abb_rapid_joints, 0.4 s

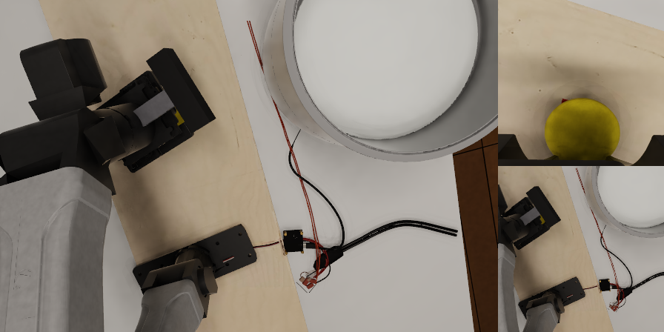R joints -7 88 49 -49 11 74, 232 -19 17, 0 -20 -98, -99 -15 3, 45. Camera 220 -187 555, -18 7 -98, -39 -92 1
MoveAbsJ [-6.7,87.6,48.6,-49.2,11.4,74.5], vmax, fine, tool0;
g_MoveTo 44.8;

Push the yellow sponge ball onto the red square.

MoveAbsJ [-6.8,87.5,49.4,-49.1,11.6,74.2], vmax, fine, tool0;
g_MoveTo 44.9;
